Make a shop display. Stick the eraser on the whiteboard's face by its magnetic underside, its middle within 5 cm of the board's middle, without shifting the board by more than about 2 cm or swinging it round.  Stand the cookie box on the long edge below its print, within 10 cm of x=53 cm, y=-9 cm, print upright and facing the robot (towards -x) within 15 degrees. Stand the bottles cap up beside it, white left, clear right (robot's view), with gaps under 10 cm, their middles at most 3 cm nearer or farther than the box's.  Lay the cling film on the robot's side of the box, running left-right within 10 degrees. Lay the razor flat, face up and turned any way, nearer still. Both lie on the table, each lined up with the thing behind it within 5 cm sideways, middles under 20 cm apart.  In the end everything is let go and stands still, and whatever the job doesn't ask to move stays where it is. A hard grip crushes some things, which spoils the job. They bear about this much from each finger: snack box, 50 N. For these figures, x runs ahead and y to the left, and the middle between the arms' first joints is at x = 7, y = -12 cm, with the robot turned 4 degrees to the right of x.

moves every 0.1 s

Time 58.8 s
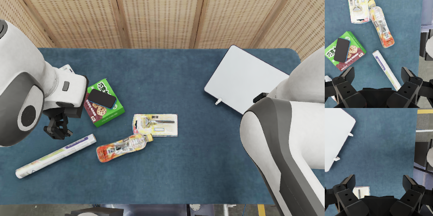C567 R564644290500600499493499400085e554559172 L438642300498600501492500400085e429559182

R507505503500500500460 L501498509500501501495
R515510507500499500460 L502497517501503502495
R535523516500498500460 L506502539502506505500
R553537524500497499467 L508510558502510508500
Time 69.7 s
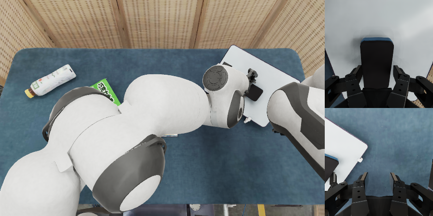C567 R591663302501600500498500400039e559551198 L586685347560575529547438562061e477585270

L506503508501500500523
L506503506501500500514
L505504503500500500506
L503500500
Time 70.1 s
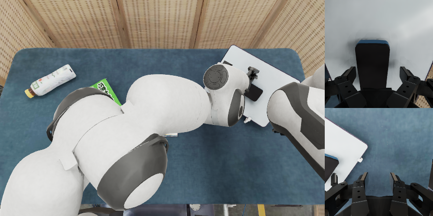C567 R591663302501600500498500400039e559551198 L587686349560574530547437562080e477587270

L499497498
L490487494500501501500
L481479490
L464475482502506506505
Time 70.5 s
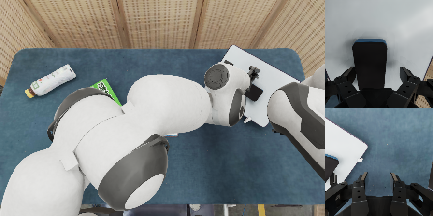C567 R591663302501600500498500400039e559551198 L587684349560574530547436561081e477586270

L446473473504511512505
L425482461506520521500
L409490453508527528500
L397498448508533533500
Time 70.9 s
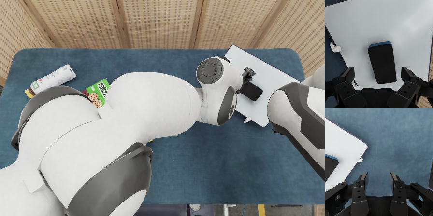C567 R591663302501600500498500400039e559551198 L573681343553581526569442544085e470575264

L391503446508536535500
L390505444506538535500
L391505443505540534500
L393505442502541532500
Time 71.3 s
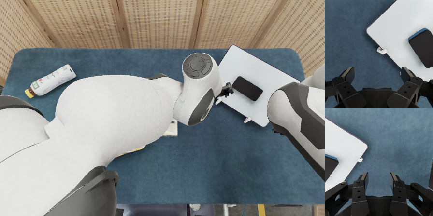C567 R591663302501600500498500400039e559551198 L547683333531594516594468507085e461564254

L394505442500543531500
L395505443498544530500
L395506445496544528500
L395506446493544526500
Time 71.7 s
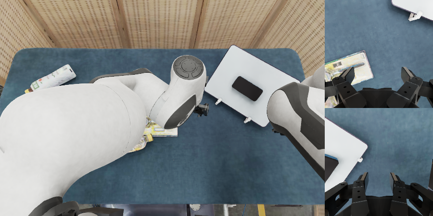C567 R591663302501600500498500400039e559551198 L521686321507600506593496463085e453557245

L395506446490544525500
L395506447487544524500
L396506447485544523500
L401506449483543521500
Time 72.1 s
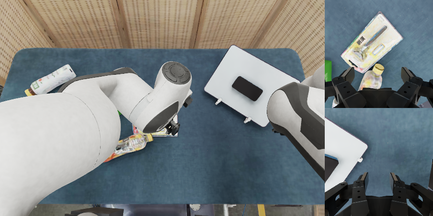C567 R591663302501600500498500400039e559551198 L494689310483598495566508425085e447554239

L405506450482541519500
L422504457484532515500
L438502464487523511500
L458500473492514507500
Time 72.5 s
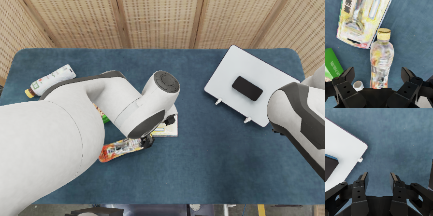C567 R591663302501600500498500400039e559551198 L476690302467594489538502407085e444553236

L471498480496507504500
L478498484498503503500
L481498485499502503500
L481498485499501503500
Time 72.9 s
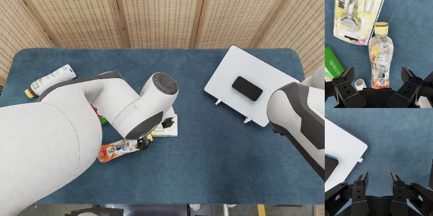C567 R591663302501600500498500400039e559551198 L474690301466593488533500406085e444553236

L481498485
L484498487
L489498490
L495499494
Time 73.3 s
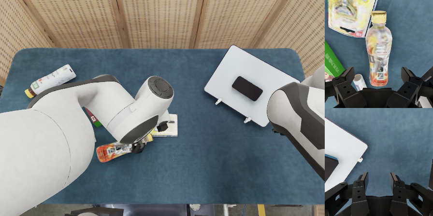C567 R591663302501600500498500400039e559551198 L469690298464592488533500406085e442552233

L499500497
hold
L502501502
L502502502
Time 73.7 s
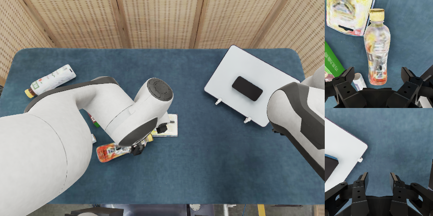C567 R591663302501600500498500400039e559551198 L469690297464592488533501405085e441552232

L502502503
L502502503
L502502502
L502502502
L502502502
L502502502
L500507502
L497512501
L491527498
L485541496
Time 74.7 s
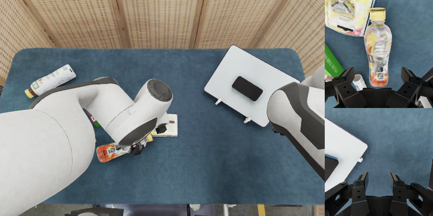C567 R591663302501600500498500400039e559551198 L468693297463592488532500405085e443552235

L482551493
L480555490
L483546490
L487536492
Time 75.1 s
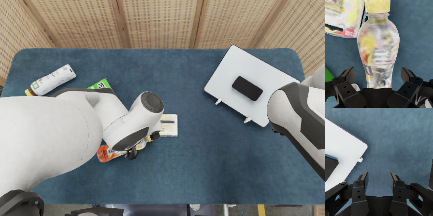C567 R591663302501600500498500400039e559551198 L463706295463592487532500405085e446555243

L492522495
L496513497
L498506499
L498503499502499499500
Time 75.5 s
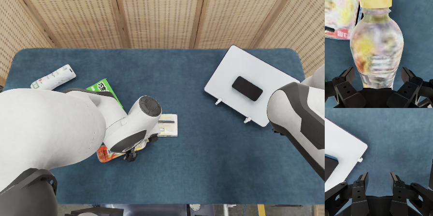C567 R591663302501600500498500400039e559551198 L461711294463592487532499405085e447557248

L498502499502498499500
L498502499502498499500
L498502499
L498502499
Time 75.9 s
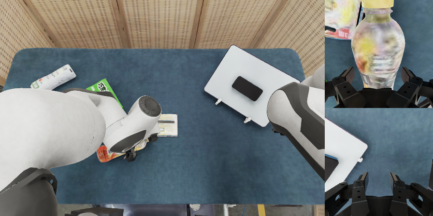C567 R591663302501600500498500400039e559551198 L461712295463592487532500405085e447557248

L498502498502499499460
L499501497501500499460
L500500497501500499460
L501499498500500500460
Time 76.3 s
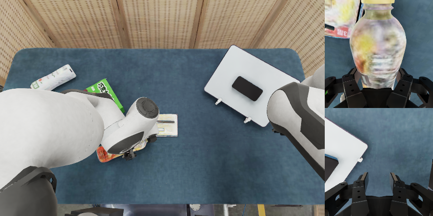C567 R591663302501600500498500400039e559551198 L461712294464592488533500406061e447557248

L501499500500500500460
L501499500500500500460
L501494498500500500460
L501489495500500500460
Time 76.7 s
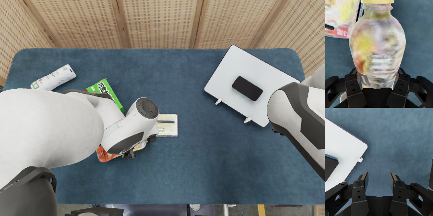C567 R591663302501600500498500400039e559551198 L461712294464592488533500406058e447557248

L501476489
L501463483
L508449485497502495490
L516438489495505491490
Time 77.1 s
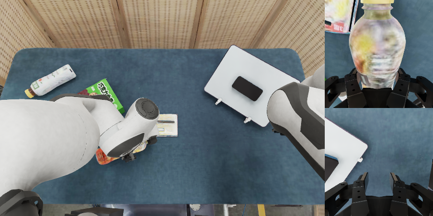C567 R591663302501600500498500400039e559551198 L462707291465593486533499406058e444554242

L531433503490509481490
L542433515487513474490
L554437526485516467490
L562441535484518463490
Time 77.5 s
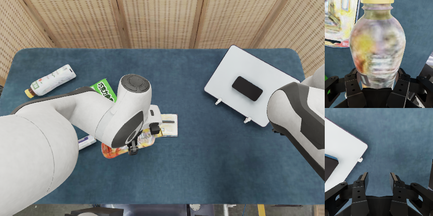C567 R591663302501600500498500400039e559551198 L473691295487597478521481404058e439551231

L569448541485519460490
L573454544486519459490
L577463547489519458490
L581470549490519457490
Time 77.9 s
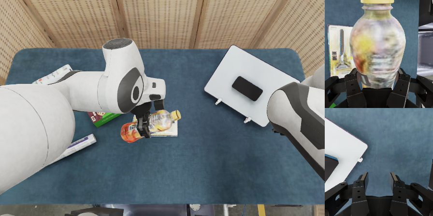C567 R591663302501600500498500400039e559551198 L491678305520592467496467406058e440553236

L583478551493518455490
L584483554495517454490
L584491557498515453490
L584495558500514452490
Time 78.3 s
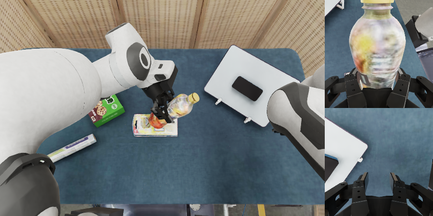C567 R591663302501600500498500400039e559551198 L512676318549576458470470409058e448559253

L583501558502512451490
L583504557503510450490
L572509551504508456490
L561512545504506461490
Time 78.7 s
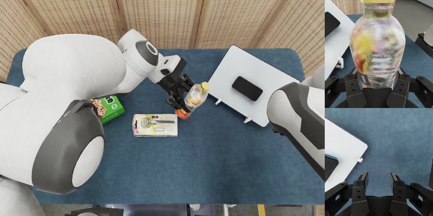C567 R591663302501600500498500400039e559551198 L532684329571554455454487412058e453573271

L544512534503504471490
L531509526502503478490
L521500520502502484490
L516490517501501487490
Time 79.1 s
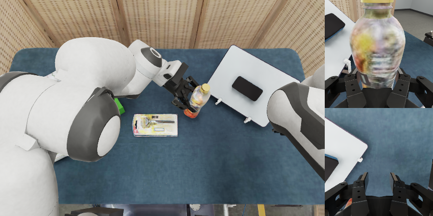C567 R591663302501600500498500400039e559551198 L538693333576545453450494414058e456584281

L514484515502500489490
L513484513502500490490
L513484511502500490490
L513484511502500490490
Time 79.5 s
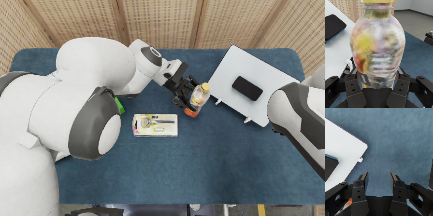C567 R591663302501600500498500400039e559551198 L538693334576544453450494414058e456585282

L513484511502500490490
L512484511501500490490
L511484510500499491490
L507486507500500494490
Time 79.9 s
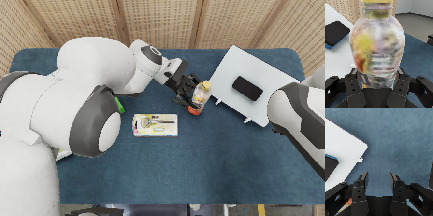C567 R591663302501600500498500400039e559551198 L540692336579541453450498414058e455587283

L503489503500500496490
L501493500
L500497498
L500500497
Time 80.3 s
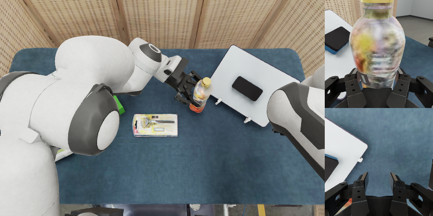C567 R591663302501600500498500400039e559551198 L541689337580537454450500414058e454587284

L499500497
L499501498
L499501498
L499501498
L499501498
L499501498
L499501498
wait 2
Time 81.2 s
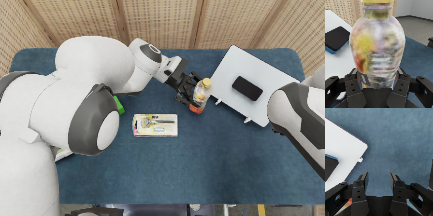C567 R591663302501600500498500400039e559551198 L541690337580537453450500414058e454587284

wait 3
L500502500
L500506500
L500509500
L500512500
L500511501
L500510502
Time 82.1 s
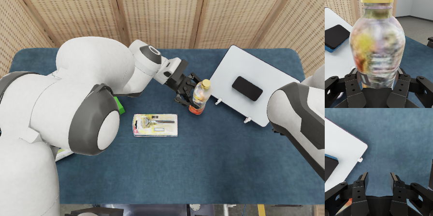C567 R591663302501600500498500400039e559551198 L541691336580537453450499414058e455588284

L501508503501500500527
L501507503501500500527
R494493501 L501506503501500500527
R487486503 L501505503501500501521
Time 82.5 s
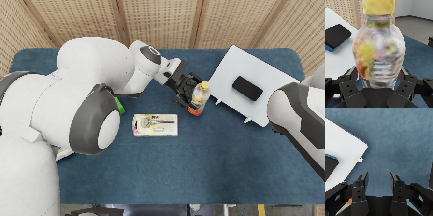C567 R590663302501600500498500400039e559551198 L541691336580537453450500413077e455588284

R468469506 L500506502501500501512
R452453508 L500507502
R434444511 L499507502
R423442512 L497505502
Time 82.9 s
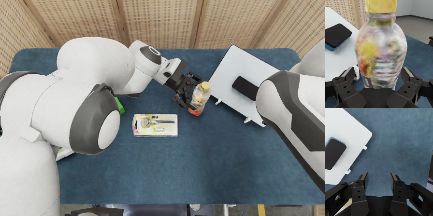C567 R577652306501600501499501400039e558551194 L541692337580538454450500413085e455588284

R416456512 L491500506
R413470513 L485495509
R413494513 L473487515
R414511514498502499500 L463479517499501501500
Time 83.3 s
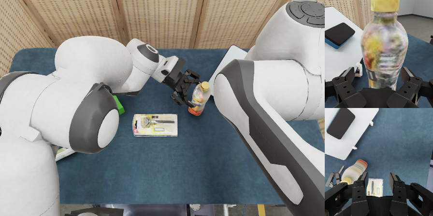C567 R549643311501600502499502400039e556552194 L538691340581538455451501413085e453588285

R419532515497502499500 L448471510497502507481
R422546519 L437466501495502513481
R428560521 L426464484493500522484
R432568522 L420463469492498529493
